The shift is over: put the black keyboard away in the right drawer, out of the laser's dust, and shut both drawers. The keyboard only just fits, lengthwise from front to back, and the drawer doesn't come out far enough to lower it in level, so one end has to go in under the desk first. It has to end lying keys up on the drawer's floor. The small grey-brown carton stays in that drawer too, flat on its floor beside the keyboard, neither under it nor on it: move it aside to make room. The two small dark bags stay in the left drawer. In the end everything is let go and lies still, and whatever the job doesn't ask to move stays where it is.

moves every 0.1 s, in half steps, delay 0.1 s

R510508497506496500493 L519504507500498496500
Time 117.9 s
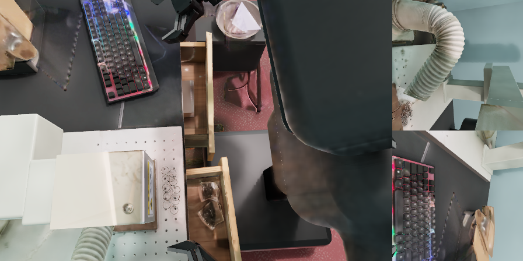C573 R473637356420556477470496595107e600605355 L482637219404525511511502599107e618594210

R519518492514492497493 L539510511501494490500
R541538485526482494479e538412547 L576518524503488482500e531412482
R554546478534476493482e539384563 L601524532502486476500e532384471
R574566474541472485470 L618534545503488468500
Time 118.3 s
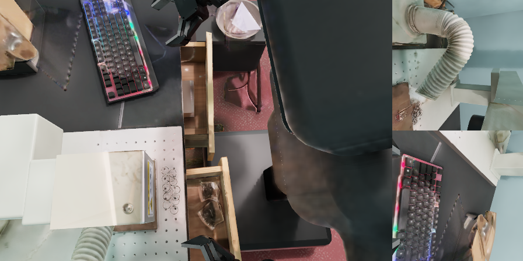C573 R479642355423561480460479589087e604594360 L495639222406535503504501600107e622582209

R578566472543470485479 L620536541503486468500
R578562466541468487469 L613552539503486468500e505420486
R578562468541468489478 L607570540503488466500e498456470
R576564466541468487469 L590586543503494466500
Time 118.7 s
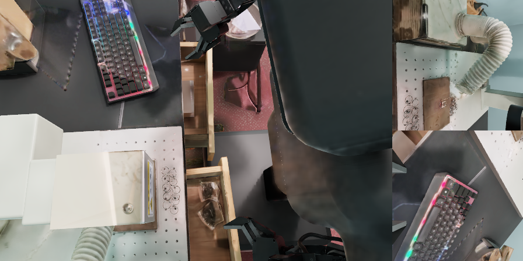C573 R493654351431572488441455567051e605577372 L518649229417555494494501600107e625567209

R574568466541468485479 L577598538503494468500
R555570466537464481474 L563606531504494472500e496552494
R541574465530462476483 L555610530504494472500e491568483
R515572465526460472483 L534614527502500478500
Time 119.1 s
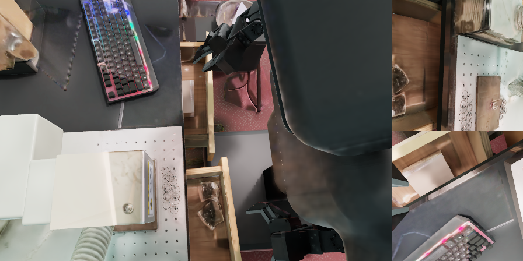C573 R505668346444583495421449535019e594577384 L532671236432573492489501599107e624573209

R499572466522460468490 L524618522503498482500
R486566469520462470491e387592537 L503616510501498490500e474598500
R482566473520462472495e397588516 L486614505e463604487
R482570479514472477492 L478588502
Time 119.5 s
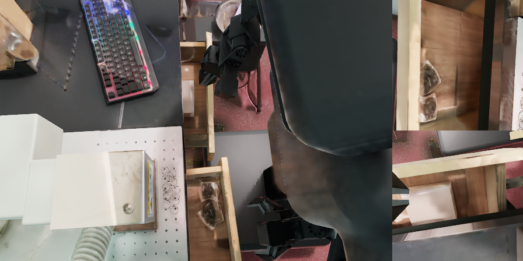C573 R506683340468595497405468503004e575593393 L535695238439579493489501599107e620588209

R481572489509482483500 L484560501
R485562493503490488500 L490528503e480532481
R490552499501494490500 L496510502e486518469
R494528500502498494500 L496500504
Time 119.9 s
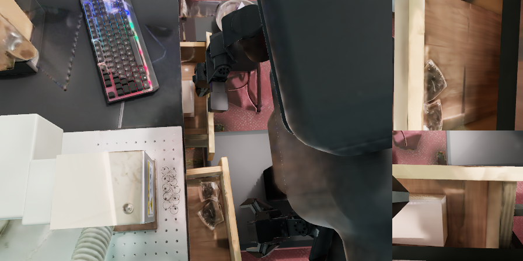C573 R504696339479598498403478493000e566602392 L533703238439579492489501599107e616598207

R496508500
hold
hold
hold
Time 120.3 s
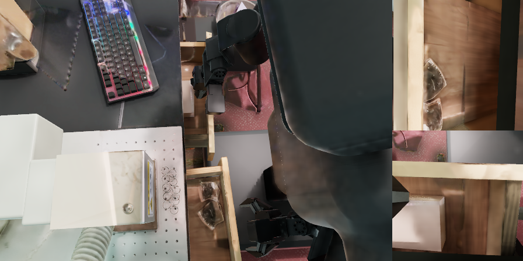C573 R503697339479598498402479493000e566604391 L533703238439579493489501599107e615599206

R514502505 L484502499
R529504508 L470504496
R555506508500498496517 L447502494
R573506506501498492517 L435502493e471538484
R591508507501500488533 L419498492e465546483
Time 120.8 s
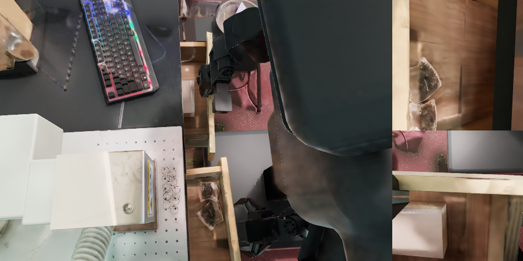C573 R510697340479598499403479493011e568600392 L526705238440580493488500599107e612604205

R601512506501500486524 L411494493
R601510504501500484534 L409492493
R599508504499500484524 L411492491
R597508504499500486534 L425492492
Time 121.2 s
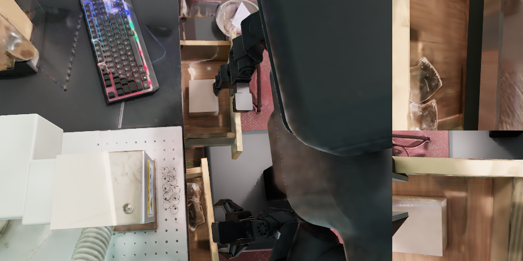C573 R527699342487599499401487493050e573594394 L510705237440580493489501599107e605612204

R597508504501498486524 L441492493e465530487
R591508505501498488526 L459496495e471522482
R587506505499500490516 L467496495
R573504504499500492509 L480498498
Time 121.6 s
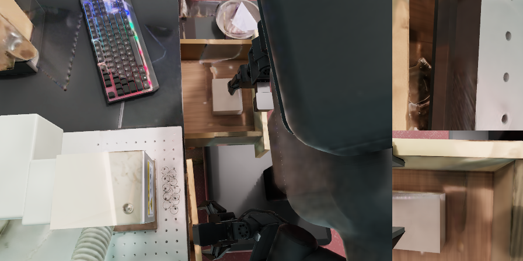C573 R543700343492600499401492493082e576589394 L502704236439579493489500599107e600617203

R560502503500500494500 L490498497
R534500501 L510490499
R518500501 L528484500
R508500499 L552480502e526466478
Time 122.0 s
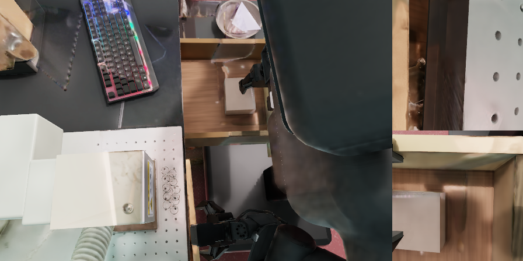C573 R550701343494600499400494493084e578587394 L503702236438578493489500599107e601615201

R506500498 L567480505e532456475
R506500498 L561482507
R506500498 L553486506
R504500498 L530492502
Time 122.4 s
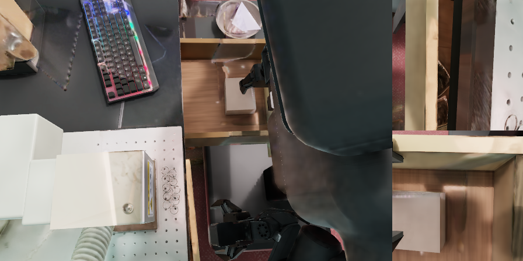C573 R550701343494600499400494493084e578586394 L514698237438578493489500599107e606609199

R504500500 L514498501
hold
hold
hold
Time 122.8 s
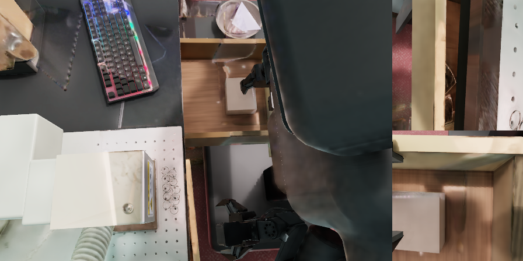C573 R551701343495600499400494493084e579586394 L516698237439579493489500599107e607607198

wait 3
R504500496
R509500493
R515500491
R517500491
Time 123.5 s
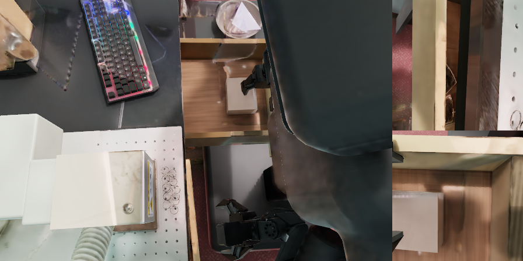C573 R552700342494600499400494492084e580587394 L516698237439579493489500599107e607607198

R512502477500498498500
R505504463
R489524457500482496500
R475542458502464494500
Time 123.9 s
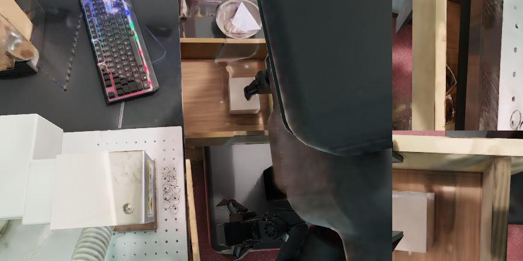C573 R554702336497600499401497486084e580592391 L516698237439579493489500599107e607607198

R467554464502462496500
R465558469502468500500
R477562486502478502500
R484564495500488502500
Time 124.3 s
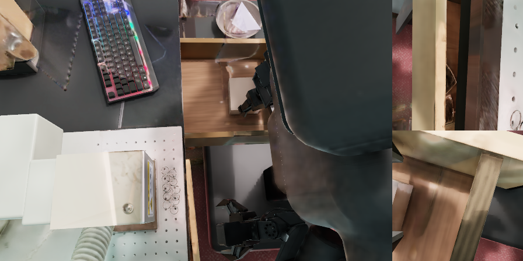C573 R550714330501600499407501464084e576602387 L516698237439579493489500599107e607607198

R479542512
R469520518500502504500
R459506519500518504500
R457502515500530504500
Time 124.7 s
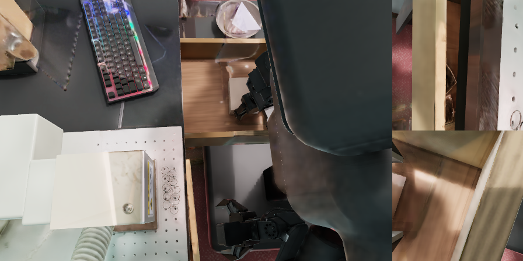C573 R547720333502600499406501466084e575606385 L516698237439579493489500599107e607607198

R445498516500542506500
R442498523500552504500
R436498531500556504500
R437498537502556506500
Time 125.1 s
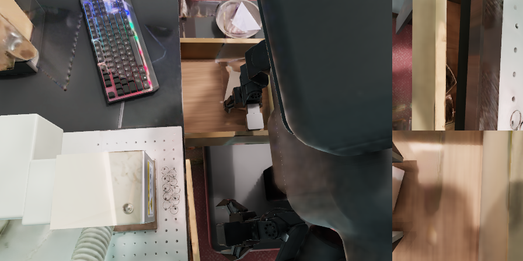C573 R538720336500600498400500501084e577608382 L516698237439579493489500599107e607607198

R441496543502556506500
R447496544500556504500
R454496554500556504500
R456498558500556506500
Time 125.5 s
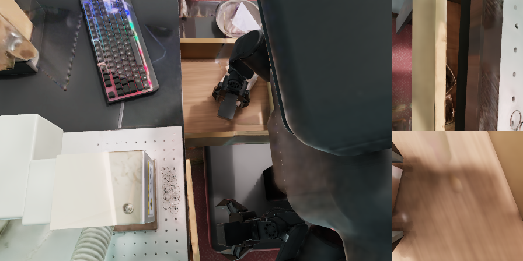C573 R528720344499600498408499540084e582610375 L516698237439579493489501599107e607607198

R465498563502556504500
R473498564502556504500
R479498566500558504500
R487498569500558502500
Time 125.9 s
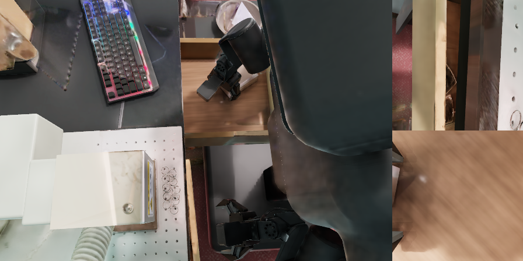C573 R523720355496600498431499573084e587613367 L516698237439579493489501599107e607607198

R493498569502554502500
R495498563502550502500
R496498548500538502500
R497498536502526502500
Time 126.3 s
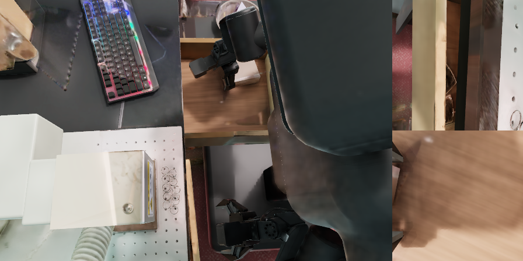C573 R523720366495600499459499591084e589615359 L516698237439579493489501599107e607607198

R495486514502512502500
R492474499e501490516
R493454491500496504500e510476529
R496440494502490504500
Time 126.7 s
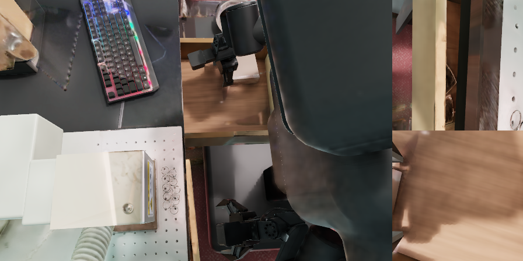C573 R522715366494600499463499593084e591614359 L516698237439579493489501599107e607607198

R502448496502490504500
R500458500502492506500
R502478504
R498492504
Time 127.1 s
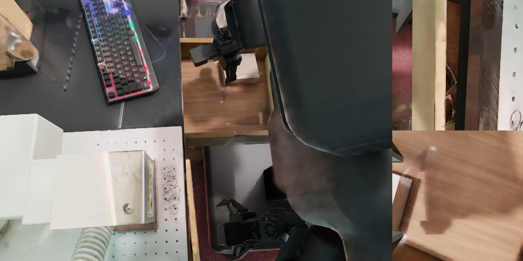C573 R523707365491600499458497591084e594609362 L516698237439579493489501599107e607607198

R496498504
R496496504
R496496504
R496498504
R498500504
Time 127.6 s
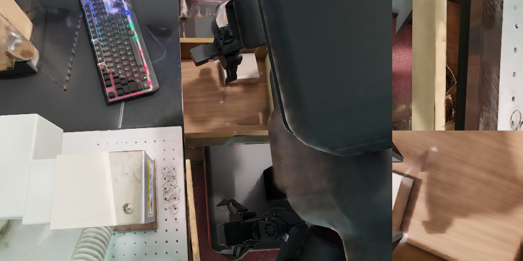C573 R523707365491600499458497591084e595608362 L516698237439579493489501599107e607607198

R498500502
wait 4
R500486502500492502500
R500474502502484506500
R500448504505468512500
R502430504505458516500
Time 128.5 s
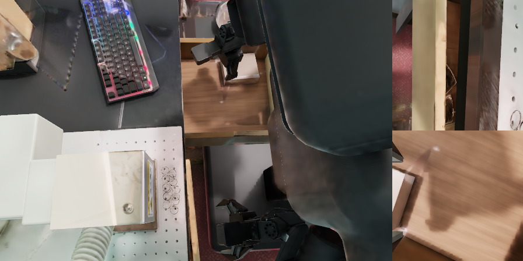C573 R521701366486599500448493585084e597601366 L516698237439579493489501599107e607607198

R501414508509446517506
R499404508511436517506
R481408508515432513506
R467418511521434510500
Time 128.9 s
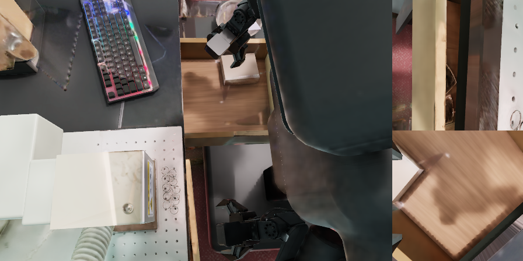C573 R518683368473596499419478555090e600581377 L516698237439579493489501599107e607607198

R456422505521434510500
R456424503519432509500
R446430504519432509500
R436436507521432508500
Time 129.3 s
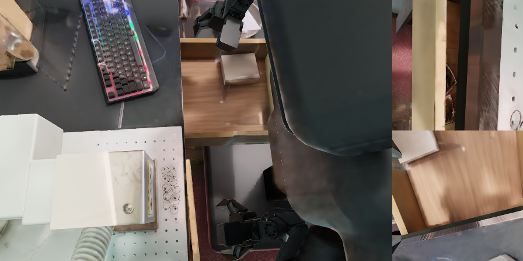C573 R508667369466594498406466507091e592566389 L516698237439579493489501599107e607607198

R418456504518432505506
R402474504518432501506
R382492505518432499506
R372504502518432497500
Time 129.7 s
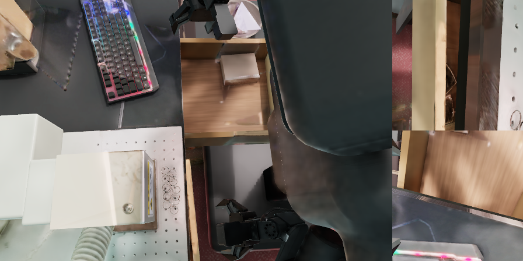C573 R489662369468594492416468457097e573563400 L516698237439579493489501599107e607607198

R370508502518430495500
R374508500518430495500
R374508502518432497500
R374510502516432495500
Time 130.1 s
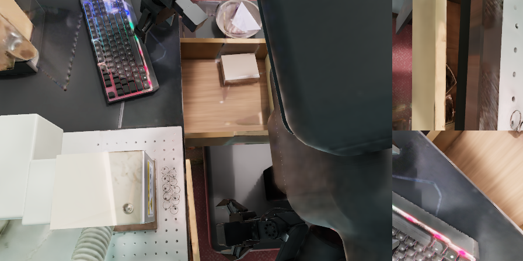C573 R464664369476597490448478418098e540566406 L516698237439579493489501599107e607607198

R376510502516434495505
R374508504518434495505
R374510500518434495505
R370508500518434495500
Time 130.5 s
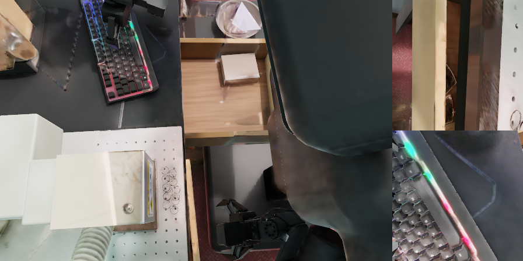C573 R439667369485599491494490401103e507565397 L516698237439579493489501599107e607607198

R386508499516442495500
R400508500514452495500
R430508502512466495500
R454506502510478497500
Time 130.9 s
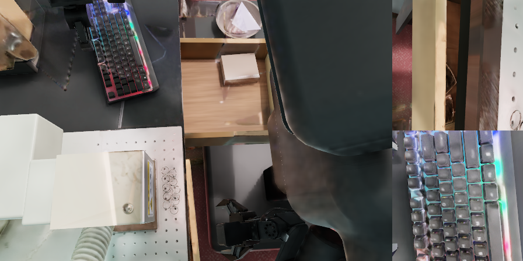C573 R418668369491599495530498405104e484565380 L516698237439579493489501599107e607607198

R482506503506490498500
R496504502
R502504502
R504504500
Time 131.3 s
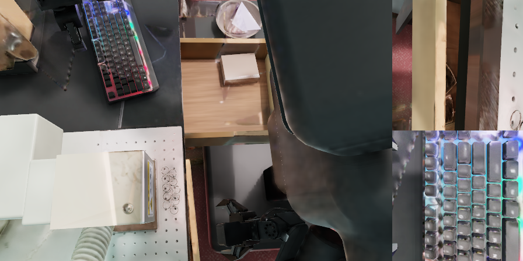C573 R416668370492600497534500406104e480565375 L516698237439579493489501599107e607607198

R504504500
R504502500
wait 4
R498520498
R496538500
R496554502
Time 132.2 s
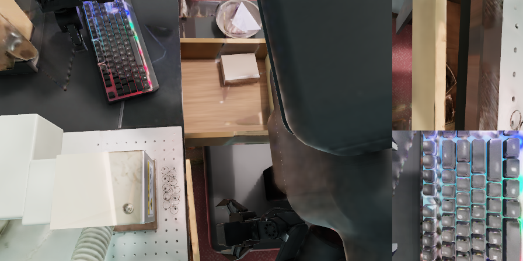C573 R416672369492600497534500406104e479567373 L516698237439579493489501599107e607607198

R494560504
R513546507502500494500
R529528514503500490500
R552510518505508488500
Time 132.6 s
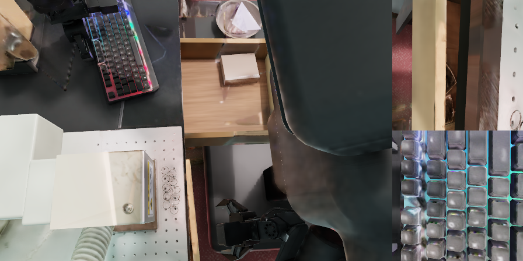C573 R418681370496600498534499406104e478572370 L516698237439579493489501599107e607607198

R570504519505514486500
R588502523503516484500
R590502523503516486500
R590500521501516488500
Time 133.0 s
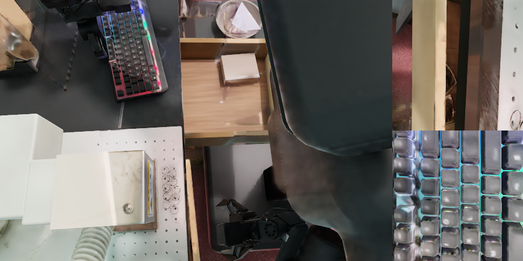C573 R432681374504600501523500403105e483571377 L516698237439579493489501599107e607607198

R586500517499516492500
R588500519500514496500
R588502519500514498500
R583502515500514498500
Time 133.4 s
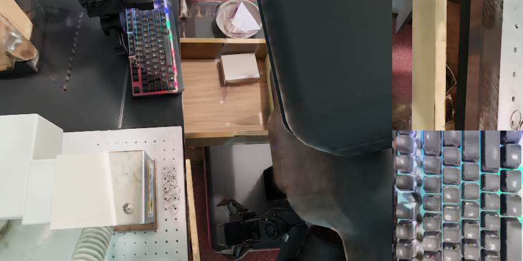C573 R449681378507600501513501401105e493568389 L516698237439579493489501599107e607607198

R579502514498512498500
R561500509498506498500
R541500505
R518500501
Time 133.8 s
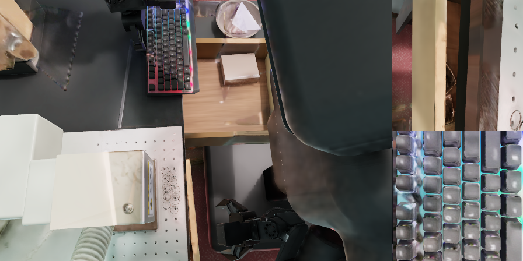C573 R460681380507600500507500400105e503567396 L516698237439579493489501599107e607607198

R508500501
R492484501
R480466500
R478452500
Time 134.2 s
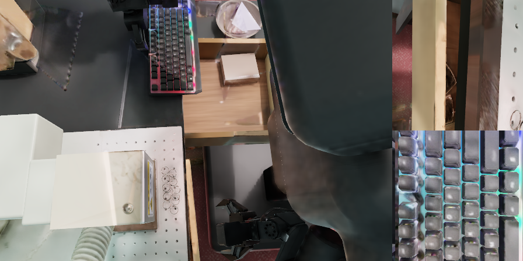C573 R460678379509600500508500400105e504566397 L516698237439579493489501599107e607607198

R482444499
R492464501
R494486498
hold
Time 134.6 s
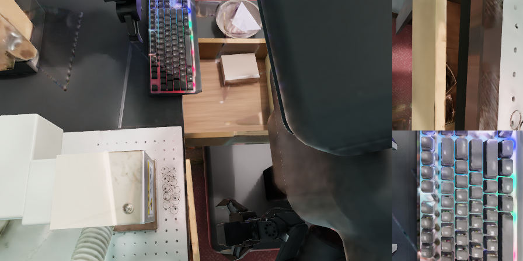C573 R458672379508600500508500400105e505564398 L516698237439579493489501599107e607607198

hold
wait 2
R504492502499504508500
R512484501499510516500
R528470502496518530500
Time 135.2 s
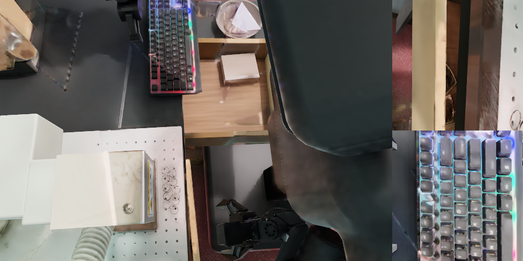C573 R460670380502600501504501400105e515565401 L516698237439579493489501599107e607607198

R538458497493522543500
R556460500484532545500
R566466499475540544500
R577478504471546540491
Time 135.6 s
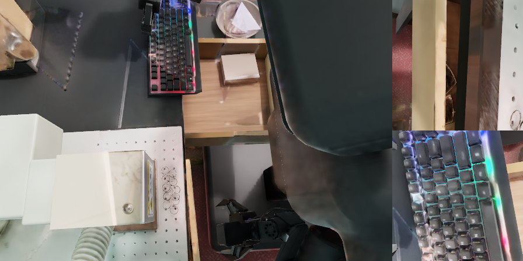C573 R470663381471596495483489402105e550569405 L516698237439579493489501599107e607607198

R579484506467548539491
R581490510465548535487
R581492512465548535492
R581492514465550535489
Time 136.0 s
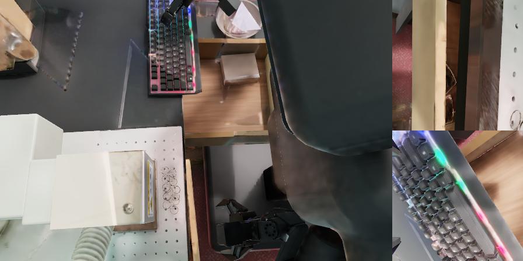C573 R485660383442581487460458419091e588575390 L516698237439579493489501599107e607607198

R583492513464550533493
R583496515466548533489
R583498515467548535492
R569514513463542537489
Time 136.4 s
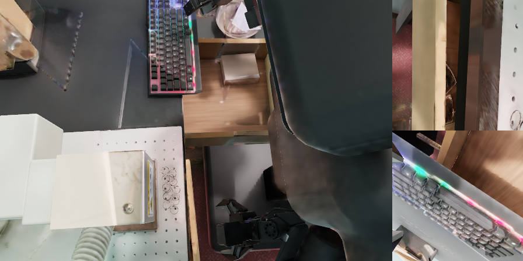C573 R500657385420559492453428449079e608578367 L516698237439579493489501599107e607607198

R555530510461534541493e515514459
R531548506460526547492e488540501
R522566496460518549495
R508564495466514547494
